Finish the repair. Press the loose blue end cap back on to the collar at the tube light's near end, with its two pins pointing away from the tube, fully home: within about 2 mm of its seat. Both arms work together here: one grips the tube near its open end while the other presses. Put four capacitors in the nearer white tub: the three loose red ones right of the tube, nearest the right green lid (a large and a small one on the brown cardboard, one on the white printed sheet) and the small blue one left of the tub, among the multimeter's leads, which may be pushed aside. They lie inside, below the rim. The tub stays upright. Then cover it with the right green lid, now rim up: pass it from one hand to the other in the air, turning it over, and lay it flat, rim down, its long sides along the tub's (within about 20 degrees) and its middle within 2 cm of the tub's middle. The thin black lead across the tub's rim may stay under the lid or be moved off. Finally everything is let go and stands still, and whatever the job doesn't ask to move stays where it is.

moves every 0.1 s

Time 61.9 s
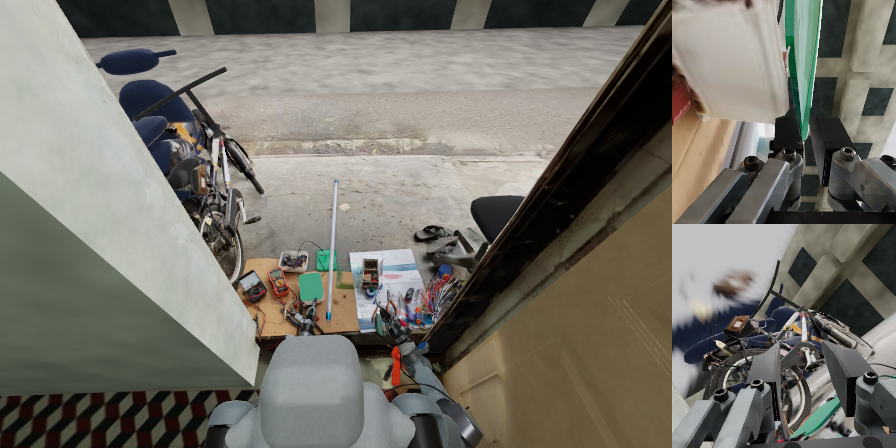C545 R549783390444454569544554572030e592756273 L469812423518502598501400502009e420769276

hold
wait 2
L501500501500500500515
L500500501500500500515
L500500500500500500526
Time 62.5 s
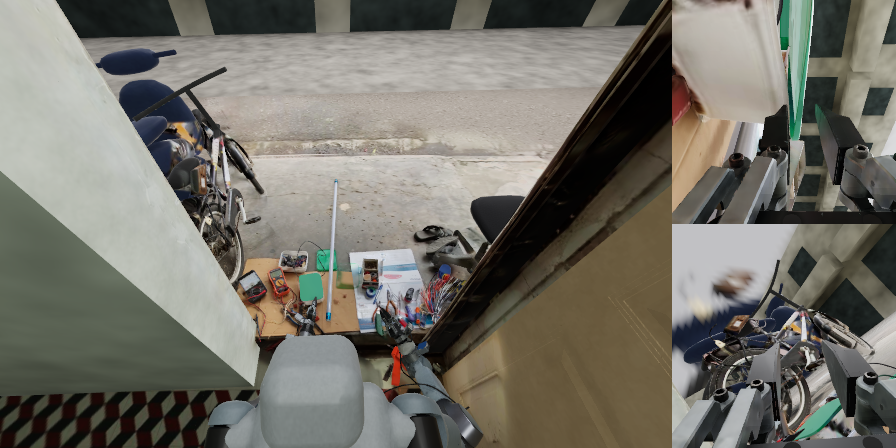C545 R549783390444454569544555572030e592756273 L469812423518502598501400502023e419769276

L501500500500500500517
L499500491500500500510e488498497
L497502481e483497489
L497496471
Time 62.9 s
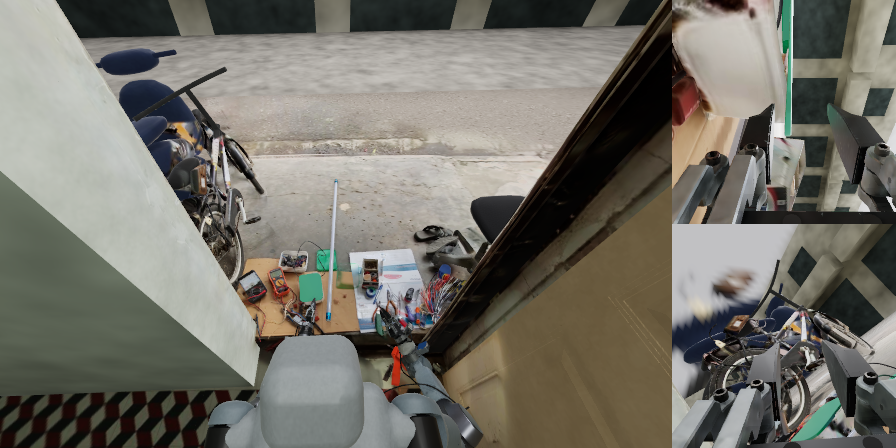C545 R549783390444454569544555572030e592756273 L467811419518502598502400502036e415768274

L499488466
L499483469
L500482473
L500484481
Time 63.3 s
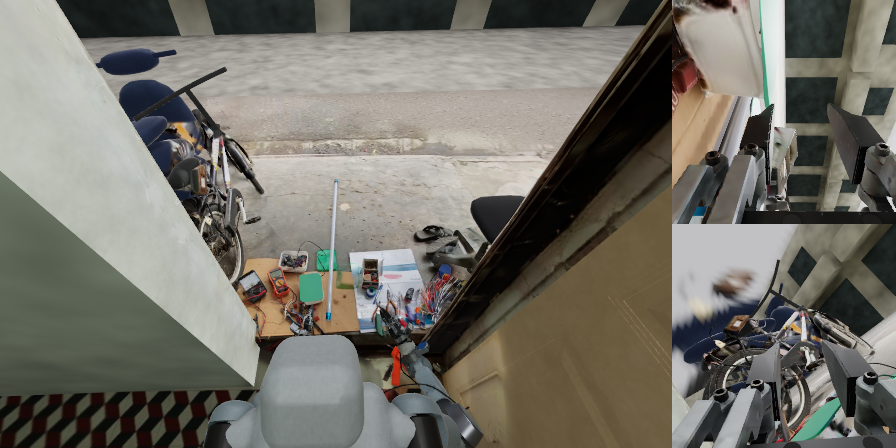C545 R549783390444454569544555572030e592756273 L466806407518502598502400502036e409766264

L500488487
L500493494
L500497498
hold
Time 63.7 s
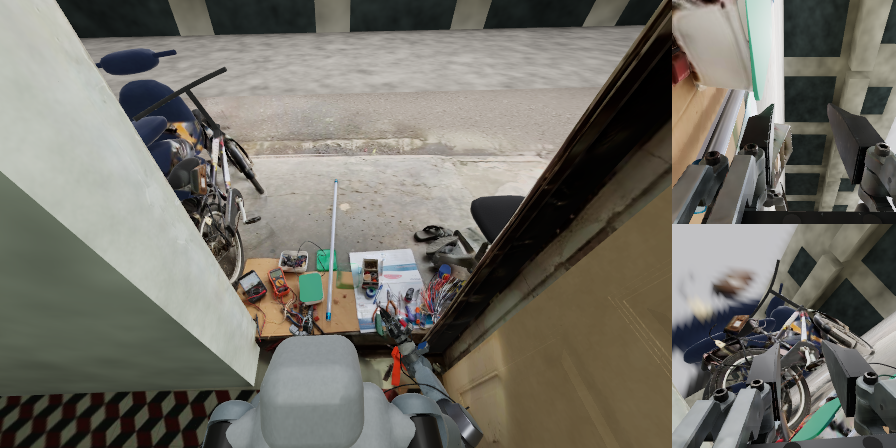C545 R549783390444454569544555572030e592756273 L466804405518502598501400502036e407766261

hold
hold
hold
hold
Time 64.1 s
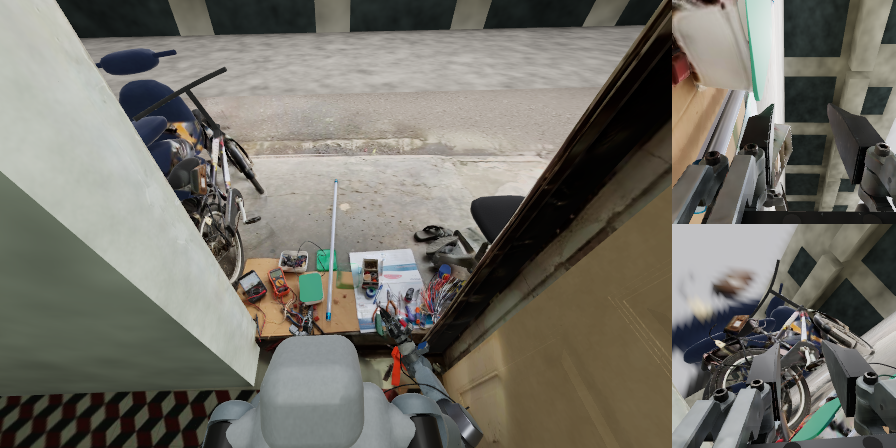C545 R549783390444454569544555572030e592756273 L466804405518502598501400502036e407766261

hold
hold
hold
hold
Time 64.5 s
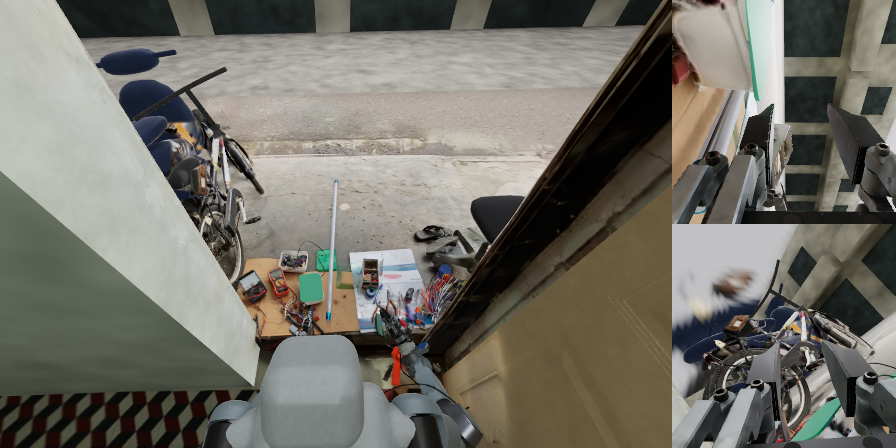C545 R549783390444454569544555572030e592756273 L466804405518502598501400502036e407766261

hold
hold
hold
hold
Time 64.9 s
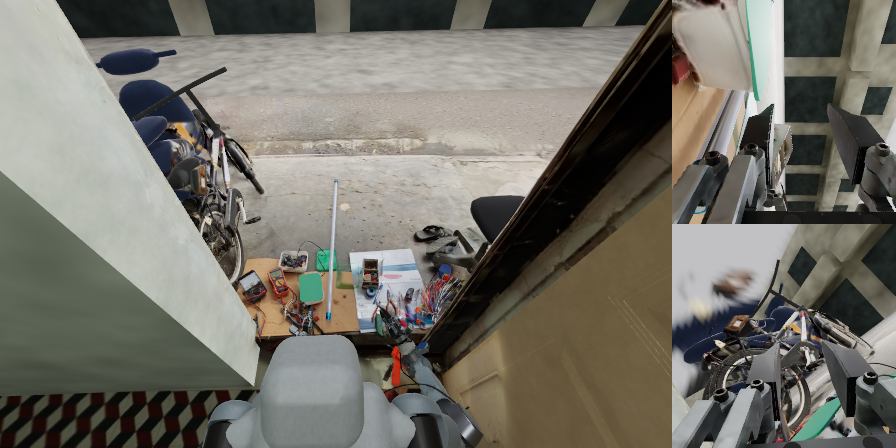C545 R549783390444454569544555572030e592756273 L466804405518502598501400502036e407766261

done
